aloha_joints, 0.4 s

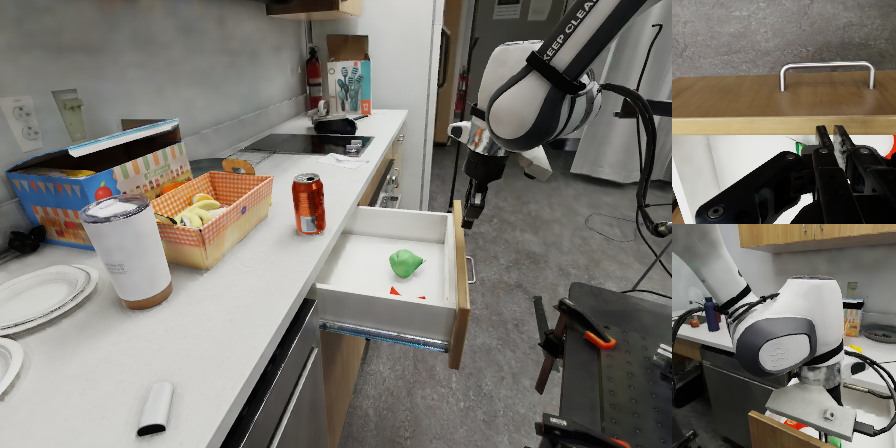R joints -36 0 10 -152 -2 160 -38, 415 -199 200, 12 -7 -99, -25 96 -10, 9. Camera 285 493 546, 50 -73 -46, -83 -55 -4
[-0.621, 0.001, 0.173, -2.650, -0.042, 2.794, -0.664, 0.11]

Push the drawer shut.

[-0.649, -0.051, 0.107, -2.833, 0.007, 2.975, -0.813, 0.11]
